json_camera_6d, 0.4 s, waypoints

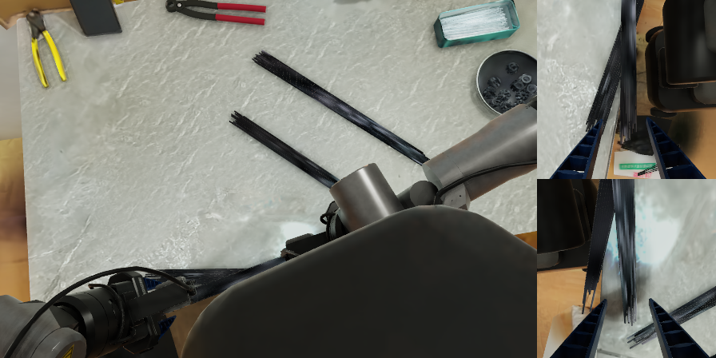R 134 107 833, 0 22 98, -32 -93 21, 52. L -177 208 799, 36 6 93, 38 90 -21, 52. Camera 877, 0 -22 -97
{"right": {"position": [0.134, 0.107, 0.833], "rotation": [-0.949, 0.308, -0.075, -0.317, -0.925, 0.209], "gripper": 0.052}, "left": {"position": [-0.177, 0.208, 0.799], "rotation": [0.851, -0.430, -0.302, 0.383, 0.901, -0.205], "gripper": 0.052}}

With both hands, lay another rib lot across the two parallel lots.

{"right": {"position": [0.135, 0.111, 0.839], "rotation": [-0.943, 0.324, -0.078, -0.334, -0.920, 0.207], "gripper": 0.053}, "left": {"position": [-0.172, 0.217, 0.815], "rotation": [0.869, -0.397, -0.295, 0.347, 0.914, -0.210], "gripper": 0.052}}
